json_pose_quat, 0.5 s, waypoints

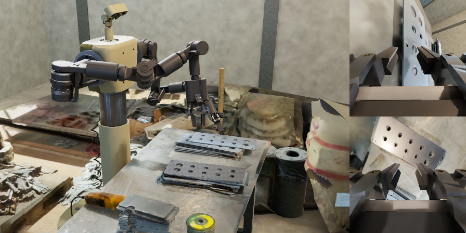R 472 -60 254, 13 -11 -99, -82 -57 -4, 31. L 488 347 55, 56 -63 -54, 2 -64 77, 38. Camera 948 -1674 900, -32 88 -34, 94 34 0
{"right": {"position": [0.472, -0.060, 0.254], "rotation": [0.018, 0.883, -0.462, 0.082], "gripper": 0.031}, "left": {"position": [0.488, 0.347, 0.055], "rotation": [0.401, 0.868, 0.132, 0.260], "gripper": 0.038}}

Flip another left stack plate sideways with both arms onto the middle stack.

{"right": {"position": [0.470, -0.062, 0.251], "rotation": [0.020, 0.883, -0.461, 0.081], "gripper": 0.032}, "left": {"position": [0.489, 0.322, 0.038], "rotation": [0.402, 0.868, 0.131, 0.259], "gripper": 0.040}}
